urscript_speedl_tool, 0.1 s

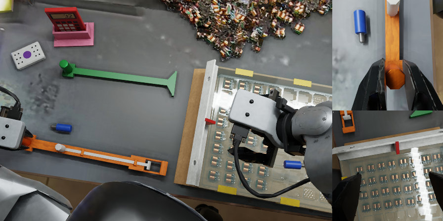R 126 582 107, -47 87 16, 33 1 94, 78. L -278 685 100, 50 86 -10, -20 0 -98, 18. Camera 724, 0 97 23, 100 0 0

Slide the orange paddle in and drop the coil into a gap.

speedl(in_tool([0.000, 0.000, 0.000, 0.00, 0.00, 0.00]), a=5) # right
rq_move(0) # right
speedl(in_tool([-0.008, -0.006, 0.009, 0.01, -0.02, -0.01]), a=5) # left
rq_move(255) # left
